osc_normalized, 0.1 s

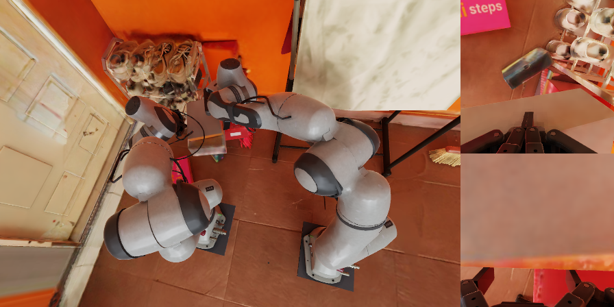R 420 267 431, -7 20 -98, 94 34 0, 88. L 353 444 446, 36 -10 -93, 90 32 31, 0. Camera -106 -2 1326, 37 20 -91, 24 -96 -12

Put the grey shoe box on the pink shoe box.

[-0.065, 0.055, 0.003, 0.004, -0.007, 0.008, -0.99, -0.069, 0.051, 0.000, -0.002, -0.004, 0.001, 1.00]
